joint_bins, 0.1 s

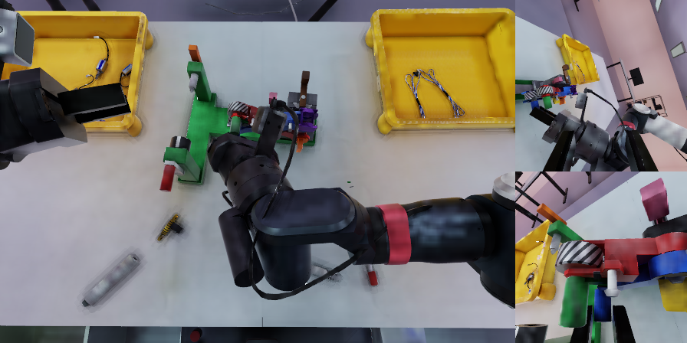R joints -56 -27 80 -105 21 72 36, 351 47 113, 77 30 -56, -6 -85 -53, 16. L joints 3 71 3 -123 143 37 112, 309 158 323, 37 -90 -22, -31 -34 89, 45. Camera 143 3 602, 29 0 -96, 1 -100 0

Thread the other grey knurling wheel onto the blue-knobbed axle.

128 129 128 129 129 128 128 0 128 128 128 128 128 128 128 255
